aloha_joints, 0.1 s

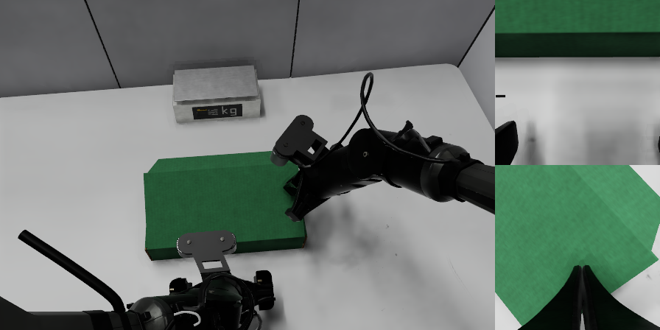R joints 21 96 -56 28 28 -50, 330 -115 105, 34 40 -85, 76 -65 0, 0. L joints -65 108 -51 43 36 -104, 201 10 34, 43 0 -90, -2 -100 0, 99. Camera 12 -8 677, 54 -6 -84, -10 -99 0
[-1.126, 1.889, -0.894, 0.758, 0.635, -1.816, 0.99, 0.372, 1.680, -0.970, 0.496, 0.488, -0.869, 0.00]

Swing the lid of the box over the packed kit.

[-1.119, 1.892, -0.899, 0.757, 0.633, -1.810, 1.00, 0.372, 1.680, -0.970, 0.496, 0.488, -0.869, 0.00]
